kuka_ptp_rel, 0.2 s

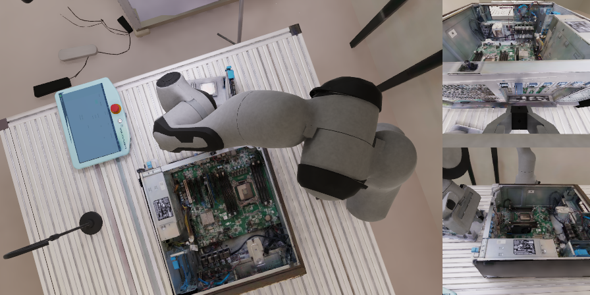R joints -6 23 -3 -122 33 118 -103, 496 -1 137, -26 51 -82, 90 44 0, 0. Camera 390 69 1169, 1 -8 -100, -99 -17 0

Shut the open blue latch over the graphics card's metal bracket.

PTP_REL {A1 0.21, A2 0.05, A3 -0.13, A4 0.08, A5 0.07, A6 -0.02, A7 0.01}
